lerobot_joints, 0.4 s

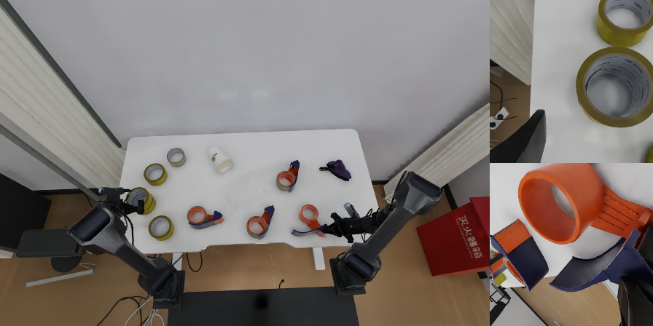R joints -44 131 -26 68 40 -76, 163 -295 74, 12 67 -73, -61 -53 -59, 0. L joints 51 107 -39 82 -28 -37, 301 503 160, 60 3 -80, -3 -100 -7, 120. Camera -100 35 1180, 47 -1 -88, -6 -100 -2
{"right_j1.pos": -44.1, "right_j2.pos": 130.5, "right_j3.pos": -25.8, "right_j4.pos": 68.5, "right_j5.pos": 39.6, "right_j6.pos": -76.0, "right_grip.pos": 0, "left_j1.pos": 50.8, "left_j2.pos": 107.4, "left_j3.pos": -39.2, "left_j4.pos": 81.9, "left_j5.pos": -28.5, "left_j6.pos": -37.3, "left_grip.pos": 96}

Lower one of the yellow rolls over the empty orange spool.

{"right_j1.pos": -44.4, "right_j2.pos": 131.1, "right_j3.pos": -26.9, "right_j4.pos": 69.0, "right_j5.pos": 34.5, "right_j6.pos": -75.3, "right_grip.pos": 0, "left_j1.pos": 49.8, "left_j2.pos": 110.5, "left_j3.pos": -37.9, "left_j4.pos": 77.5, "left_j5.pos": -30.9, "left_j6.pos": -35.7, "left_grip.pos": 97}
